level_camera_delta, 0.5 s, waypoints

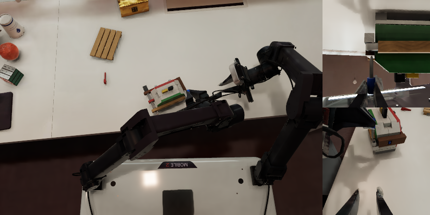R 231 807 359, -83 52 -17, -20 0 98, 20. L 98 786 329, -36 53 77, -91 0 -42, 10. Camera 902, 0 95 33, 100 1 0

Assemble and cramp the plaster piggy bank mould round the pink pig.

R500500500500500500501 L502503502504501502490
